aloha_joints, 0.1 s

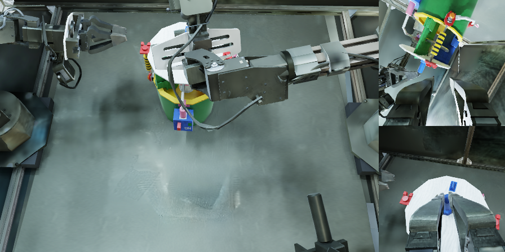R joints 12 19 -15 -61 85 92, 90 27 294, 84 23 -49, 26 -96 0, 5. L joints 50 -32 66 74 -46 98, 127 165 239, 10 -97 -22, 88 19 -44, 26. Camera -374 3 836, 44 2 -90, 3 -100 -1
[0.875, -0.556, 1.147, 1.287, -0.796, 1.716, 0.41, 0.203, 0.325, -0.268, -1.071, 1.490, 1.611, 0.07]

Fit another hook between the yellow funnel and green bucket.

[0.744, -0.646, 1.195, 1.141, -0.608, 1.592, 0.42, 0.202, 0.332, -0.272, -1.062, 1.495, 1.607, 0.05]
